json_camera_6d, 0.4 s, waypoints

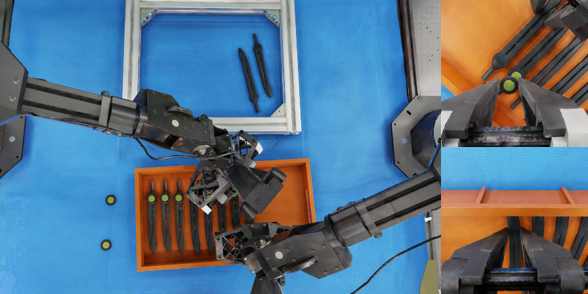R 62 171 754, -4 8 100, -100 7 -5, 12. L 27 75 746, 27 44 86, -65 74 -18, 20. Camera 787, 4 -19 -98
{"right": {"position": [0.062, 0.171, 0.754], "rotation": [0.076, 0.994, -0.080, -0.996, 0.072, -0.049], "gripper": 0.012}, "left": {"position": [0.027, 0.075, 0.746], "rotation": [0.710, 0.510, -0.485, -0.652, 0.737, -0.180], "gripper": 0.020}}

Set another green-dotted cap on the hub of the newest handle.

{"right": {"position": [0.062, 0.171, 0.754], "rotation": [0.070, 0.994, -0.084, -0.997, 0.066, -0.046], "gripper": 0.005}, "left": {"position": [0.039, 0.072, 0.737], "rotation": [0.700, 0.494, -0.515, -0.648, 0.744, -0.166], "gripper": 0.013}}
